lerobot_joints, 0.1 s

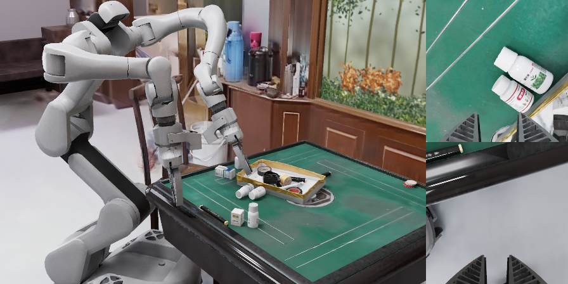R joints 63 -80 -117 -117 74 -79 11, 446 -390 150, 14 -4 -99, 62 -78 11, 22. L joints -60 20 135 -117 10 30 -39, 556 -7 111, 51 -13 -85, -18 95 -26, 39. Camera 1032 -1661 847, -33 88 -34, 94 35 0
{"right_j1.pos": 63.3, "right_j2.pos": -80.0, "right_j3.pos": -117.3, "right_j4.pos": -116.6, "right_j5.pos": 74.2, "right_j6.pos": -79.3, "right_j7.pos": 10.9, "right_grip.pos": 18, "left_j1.pos": -59.8, "left_j2.pos": 19.8, "left_j3.pos": 134.9, "left_j4.pos": -117.0, "left_j5.pos": 10.1, "left_j6.pos": 30.4, "left_j7.pos": -38.9, "left_grip.pos": 33}

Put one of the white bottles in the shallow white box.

{"right_j1.pos": 63.3, "right_j2.pos": -80.0, "right_j3.pos": -117.3, "right_j4.pos": -116.6, "right_j5.pos": 74.2, "right_j6.pos": -79.3, "right_j7.pos": 10.9, "right_grip.pos": 20, "left_j1.pos": -54.3, "left_j2.pos": 29.1, "left_j3.pos": 125.9, "left_j4.pos": -106.5, "left_j5.pos": -6.3, "left_j6.pos": 22.7, "left_j7.pos": -39.1, "left_grip.pos": 34}
